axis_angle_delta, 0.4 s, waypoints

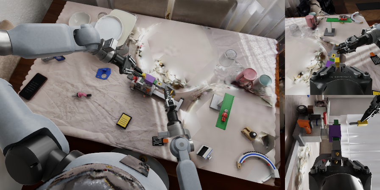R 468 48 140, 79 62 2, 0 -2 100, 29. L 442 168 231, 18 -71 -68, -98 -21 -4, 13. Camera 100 -12 1011, 31 16 -94, 46 -89 0

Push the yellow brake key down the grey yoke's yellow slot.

right position: 0.0 0.0 0.0; rotation: -0.49 -0.04 -0.87 0.1; gripper: 0.0
left position: 2.8 -7.8 0.1; rotation: 0.12 0.08 -0.99 14.3; gripper: 0.0
